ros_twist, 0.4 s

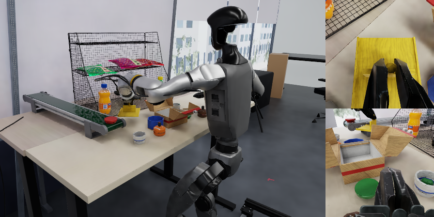R 234 -174 99, 50 86 -9, 86 -51 0, 0. L 383 153 111, 48 -57 -66, -76 -65 1, 10. Camera -401 902 443, 59 -75 -32, -78 -62 1

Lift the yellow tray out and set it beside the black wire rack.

right_twist: {linear: {x: 0.000, y: 0.000, z: 0.000}, angular: {x: 0.00, y: 0.00, z: 0.00}}
right_gripper: {position: 0.000}
left_twist: {linear: {x: 0.005, y: 0.004, z: -0.121}, angular: {x: -0.01, y: 0.01, z: 0.10}}
left_gripper: {position: 0.000}
